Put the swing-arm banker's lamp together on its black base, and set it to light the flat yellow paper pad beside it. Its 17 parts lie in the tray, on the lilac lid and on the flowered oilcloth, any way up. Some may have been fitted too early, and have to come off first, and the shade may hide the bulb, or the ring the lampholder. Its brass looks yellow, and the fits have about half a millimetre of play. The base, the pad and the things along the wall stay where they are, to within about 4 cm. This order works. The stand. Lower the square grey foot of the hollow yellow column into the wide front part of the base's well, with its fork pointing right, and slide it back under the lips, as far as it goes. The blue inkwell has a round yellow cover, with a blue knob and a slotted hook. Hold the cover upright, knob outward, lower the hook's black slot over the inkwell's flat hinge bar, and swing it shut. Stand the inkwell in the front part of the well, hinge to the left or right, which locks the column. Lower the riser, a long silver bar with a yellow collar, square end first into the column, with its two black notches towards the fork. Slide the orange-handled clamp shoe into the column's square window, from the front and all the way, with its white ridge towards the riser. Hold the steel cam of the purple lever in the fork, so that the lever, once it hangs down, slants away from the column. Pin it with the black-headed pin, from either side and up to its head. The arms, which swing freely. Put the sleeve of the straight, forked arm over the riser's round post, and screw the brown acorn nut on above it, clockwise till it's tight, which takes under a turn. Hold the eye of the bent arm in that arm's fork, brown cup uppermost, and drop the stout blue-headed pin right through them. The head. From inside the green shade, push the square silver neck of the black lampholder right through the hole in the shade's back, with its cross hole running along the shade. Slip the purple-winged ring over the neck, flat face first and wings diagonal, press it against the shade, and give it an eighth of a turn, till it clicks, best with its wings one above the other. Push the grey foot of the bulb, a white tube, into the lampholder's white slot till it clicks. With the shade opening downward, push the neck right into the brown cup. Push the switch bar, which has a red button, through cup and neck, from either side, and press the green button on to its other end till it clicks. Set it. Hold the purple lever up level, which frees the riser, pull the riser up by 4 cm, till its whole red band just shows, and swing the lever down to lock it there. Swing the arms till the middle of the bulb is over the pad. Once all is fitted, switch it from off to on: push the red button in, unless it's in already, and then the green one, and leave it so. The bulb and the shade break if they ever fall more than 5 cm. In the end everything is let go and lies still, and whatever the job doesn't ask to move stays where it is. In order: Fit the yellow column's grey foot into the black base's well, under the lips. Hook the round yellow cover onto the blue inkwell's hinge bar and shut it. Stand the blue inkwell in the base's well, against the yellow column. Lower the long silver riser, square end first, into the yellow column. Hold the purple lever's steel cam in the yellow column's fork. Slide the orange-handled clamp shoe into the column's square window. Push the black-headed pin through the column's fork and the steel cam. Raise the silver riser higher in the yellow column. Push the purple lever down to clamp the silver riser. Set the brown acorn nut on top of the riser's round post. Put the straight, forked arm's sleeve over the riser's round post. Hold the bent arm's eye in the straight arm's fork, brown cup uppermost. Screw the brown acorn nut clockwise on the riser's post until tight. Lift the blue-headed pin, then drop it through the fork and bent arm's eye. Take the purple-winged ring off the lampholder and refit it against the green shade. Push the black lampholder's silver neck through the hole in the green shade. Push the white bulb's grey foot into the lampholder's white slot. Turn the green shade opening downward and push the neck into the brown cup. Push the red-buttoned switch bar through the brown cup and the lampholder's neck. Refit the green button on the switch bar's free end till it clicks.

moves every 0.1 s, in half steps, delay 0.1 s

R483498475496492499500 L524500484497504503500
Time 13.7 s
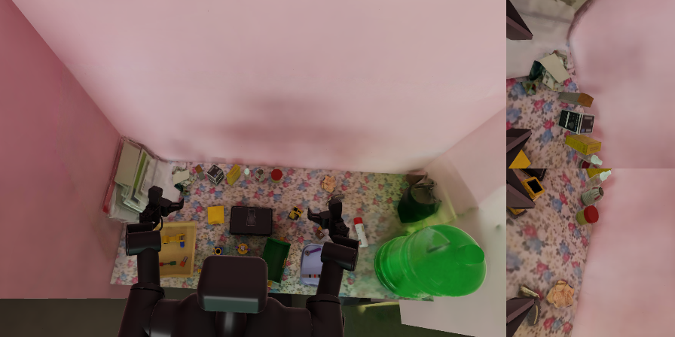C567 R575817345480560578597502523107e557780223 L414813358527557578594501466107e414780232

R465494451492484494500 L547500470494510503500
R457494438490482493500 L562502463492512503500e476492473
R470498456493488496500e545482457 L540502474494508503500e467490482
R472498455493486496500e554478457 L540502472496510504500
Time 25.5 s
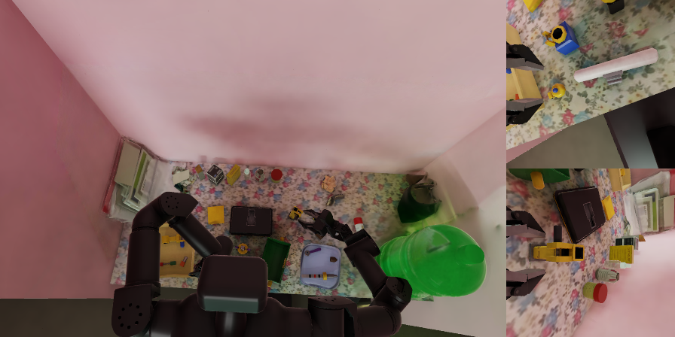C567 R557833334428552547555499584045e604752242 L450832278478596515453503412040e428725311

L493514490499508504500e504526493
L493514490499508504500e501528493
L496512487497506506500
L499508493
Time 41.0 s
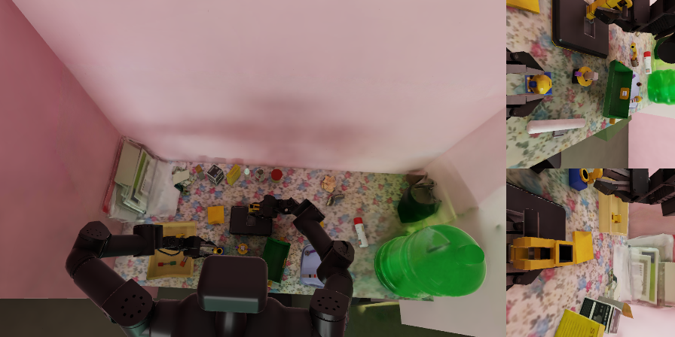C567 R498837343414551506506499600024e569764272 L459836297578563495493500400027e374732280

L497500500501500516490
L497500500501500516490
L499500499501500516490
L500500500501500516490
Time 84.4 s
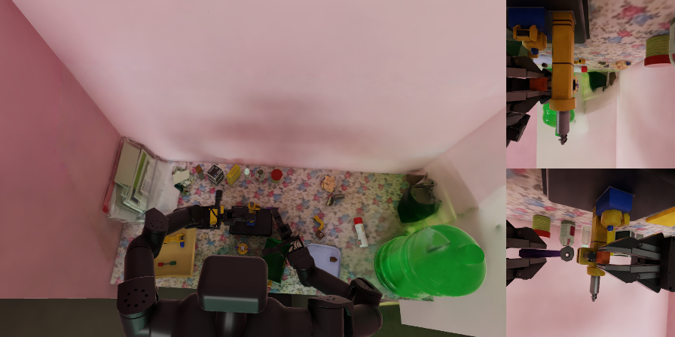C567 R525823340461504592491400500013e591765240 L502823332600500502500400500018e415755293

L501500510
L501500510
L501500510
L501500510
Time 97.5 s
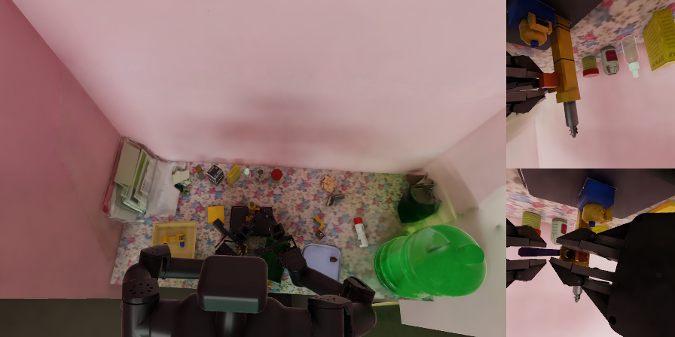C567 R517822340461504592489401500017e587768242 L508823334563511577521402497019e410771271

L484480465513508513519
L506466475525514520519
L514460489530516524513
L516462493530516524500
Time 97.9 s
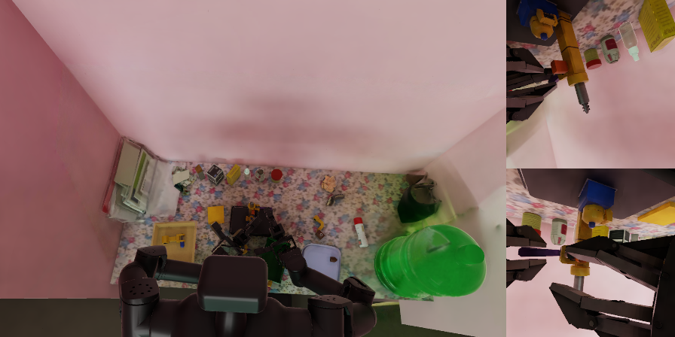C567 R517822340461504592489401500017e587768241 L508817328567509573532407482036e406769273

L510464499528516525500
L506470503524516527500
L497474508523516528500
L493476510521516532500
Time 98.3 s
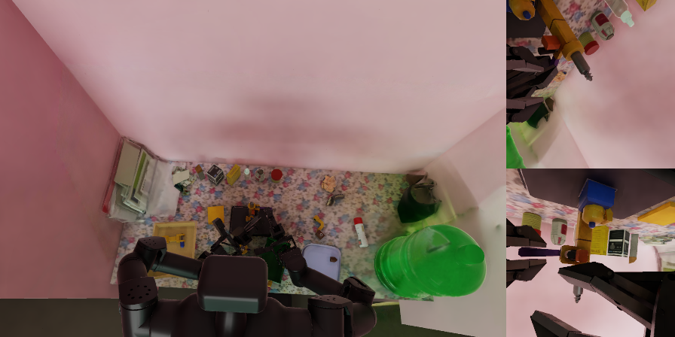C567 R517822340461504592489401500017e587768241 L509812327573509568544418464036e405764279

L484482516520516534500
L482482518517516534500
L477486523516516535500
L477484523516516532500
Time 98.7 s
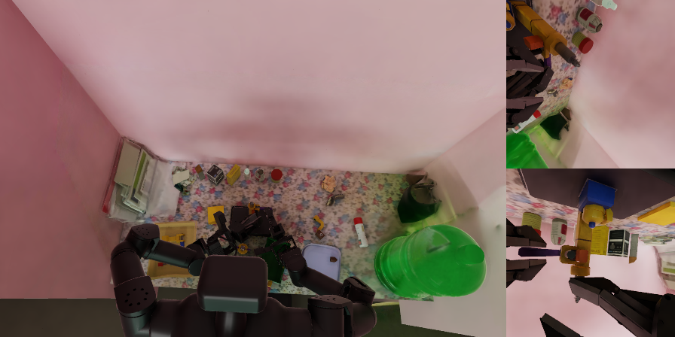C567 R517822340461504592489401500017e587768241 L507810328577520561557435449036e400754287

L476486524517514534500
L477486523516514535500
L479484521516516535500
L477482523517516534500
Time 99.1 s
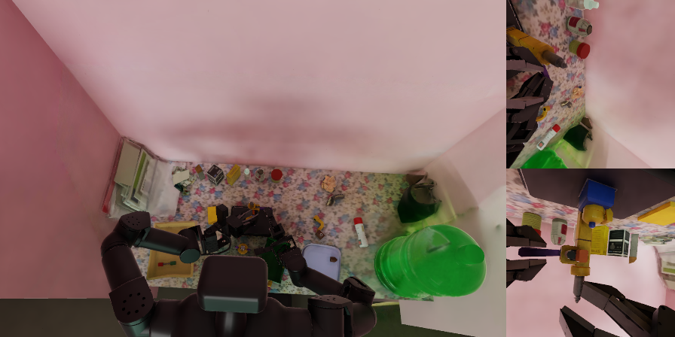C567 R517822340461504592489401500017e587768241 L502808332576536554565459436036e395740294

L477484523516514532500
L477484523516514532500
L479484521516514532500
L482484521514512528500
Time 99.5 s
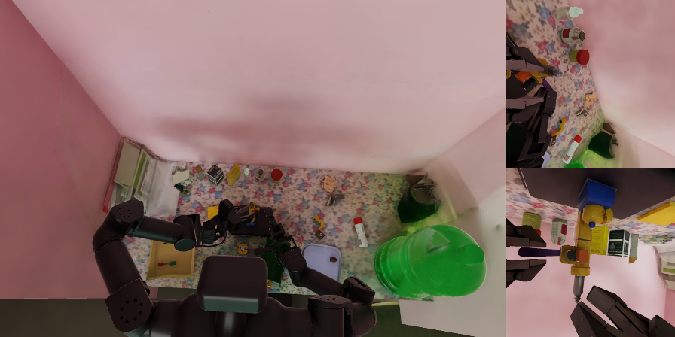C567 R517822340461504592489401500017e587768241 L499807335572547551565479427036e393730298

L487486516510510521500
L494494514507508516500
L500500514507506513500
L503502514507506513500
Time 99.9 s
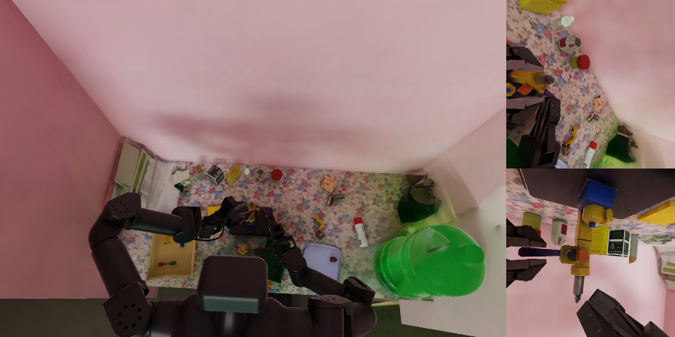C567 R517822340461504592489401500017e587768241 L496806338568554549562493422036e394722301

L503504514507506513500
L503500511504504507500
L500500506
hold
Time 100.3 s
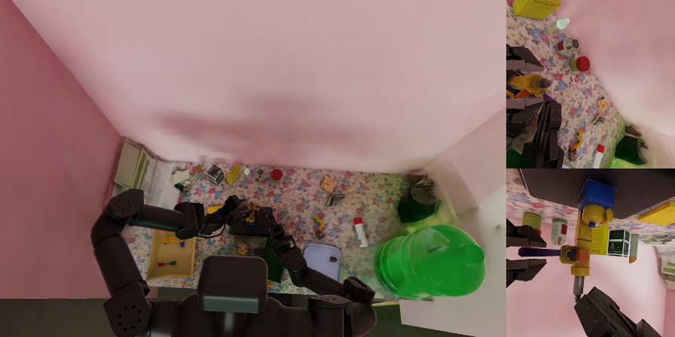C567 R517822340461504592489401500017e587768241 L497807340566557549560499420036e396720303

hold
hold
L506508506
L513512510
L516514507
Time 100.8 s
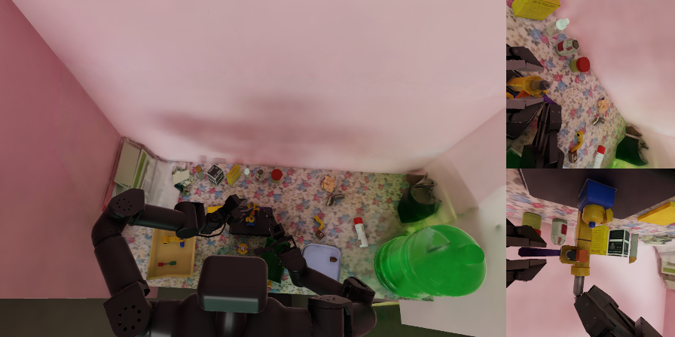C567 R517822340461504592489401500017e587768241 L498808341566557549560500420036e397721303

L514512506501502499500
L511510506
L508508506
L510506504
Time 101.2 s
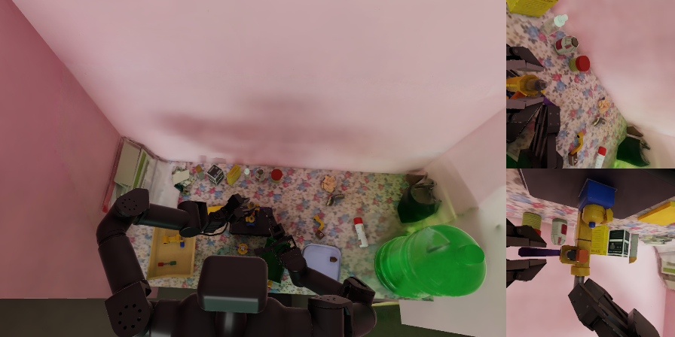C567 R517822340461504592489401500017e587768241 L500810342566557549559500419036e400722304

L511508506
L510506504
L506502503500500500464
L503500500500500500464
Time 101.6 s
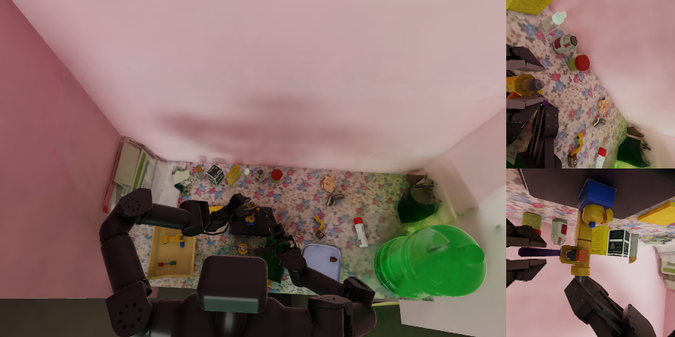C567 R517822340461504592489401500017e587768241 L501812343566557549559500419031e401723305

L501500499500500500476
L500500500500500500484
L500500500500500500484
L500500500500500500484
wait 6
L500494500
L500488500
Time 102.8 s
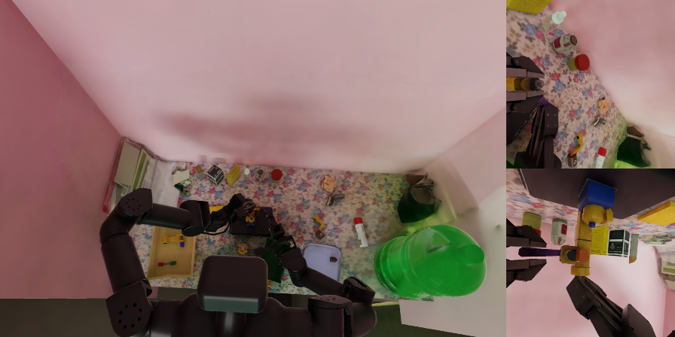C567 R517822340461504592489401500017e587768241 L501812343566557549559500419017e401723305

L501486501
L501484501
L501482501
L501484501
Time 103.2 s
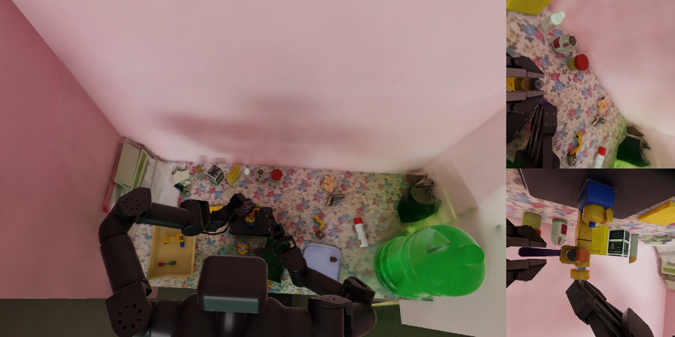C567 R517822340461504592489401500017e587768241 L501810343566557548559500419017e401722305

L501484501
L499484501
L500486503
L501484501
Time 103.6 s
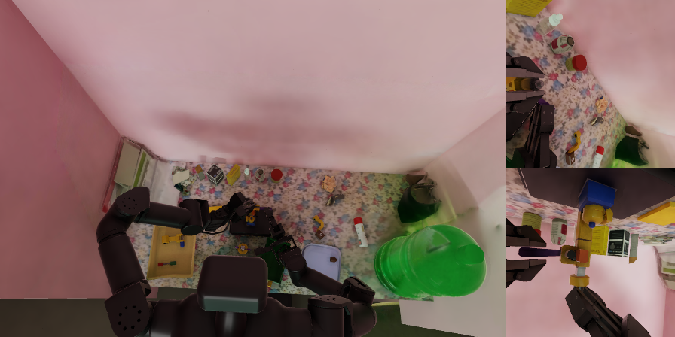C567 R517822340461504592489401500017e587768241 L501807343566557548559500419017e400720305

L501482501
L501484501
L500484503
L500482503
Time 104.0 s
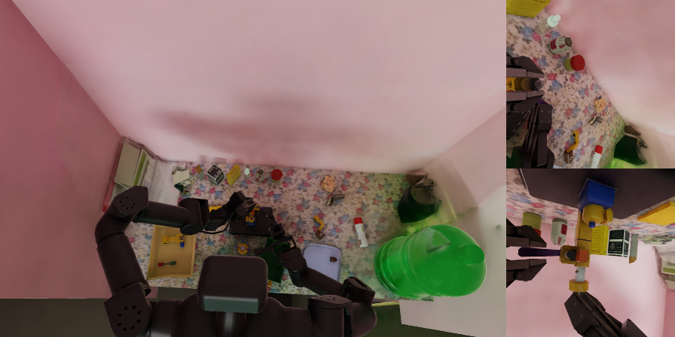C567 R517822340461504592489401500017e587768241 L501805343566557548559500419017e399719305

L501484501
L501484501
L500484503
L500484503
